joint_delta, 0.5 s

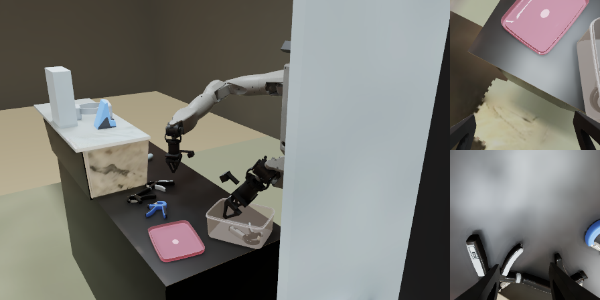R joints -66 -66 85 91 18 21 70, 575 -399 140, 2 1 -100, 66 75 2, 47. L joints 39 49 -31 -84 5 42 71, 686 311 262, 29 -49 -82, -87 -50 0, 89. Torso joints -129. Base. Head 0 55. Camera 1366 1343 937, -50 -79 -34, -85 53 0

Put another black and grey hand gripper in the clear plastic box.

R506444511443648614385505 B500500500 E500501
